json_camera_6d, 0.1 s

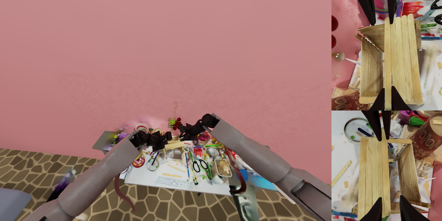R 97 173 718, -64 56 52, -16 -77 62, 20. L 2 196 708, 62 29 73, 17 85 -49, 7. Base. Camera 755, 0 -76 -65
{"right": {"position": [0.097, 0.173, 0.718], "rotation": [-0.749, -0.314, -0.584, -0.161, -0.768, 0.619], "gripper": 0.020}, "left": {"position": [0.002, 0.196, 0.708], "rotation": [0.763, -0.434, -0.479, 0.174, 0.852, -0.494], "gripper": 0.007}, "base": [0.000, 0.000, 0.000]}

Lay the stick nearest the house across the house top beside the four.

{"right": {"position": [0.113, 0.166, 0.715], "rotation": [-0.753, -0.317, -0.577, -0.153, -0.768, 0.622], "gripper": 0.020}, "left": {"position": [-0.001, 0.198, 0.710], "rotation": [0.753, -0.472, -0.459, 0.179, 0.817, -0.548], "gripper": 0.004}, "base": [0.000, 0.000, 0.000]}
